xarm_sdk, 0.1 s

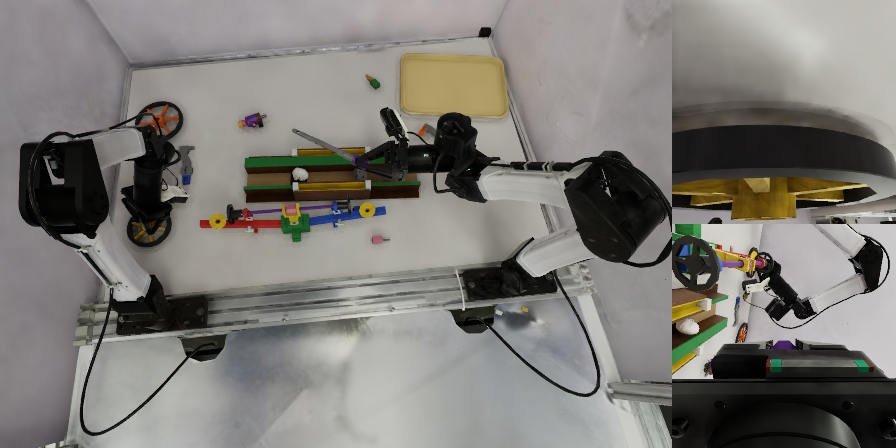R 239 -75 213, 10 99 -12, -24 14 96, 21. L 222 451 36, -41 40 -82, -73 -68 3, 47. Camera -145 5 885, 36 -2 -93, -9 -100 -2
right.set_servo_cartesian([239.0, -74.8, 213.1, 96.9, 14.4, 175.9])
right.set_gripper_position(186)
left.set_servo_cartesian([222.1, 451.5, 36.4, 178.0, 35.3, -47.9])
left.set_gripper_position(424)

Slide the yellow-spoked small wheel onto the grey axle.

right.set_servo_cartesian([239.1, -74.8, 213.3, 96.8, 14.5, 175.9])
right.set_gripper_position(0)
left.set_servo_cartesian([229.5, 454.6, 30.9, 180.3, 34.1, -47.1])
left.set_gripper_position(417)
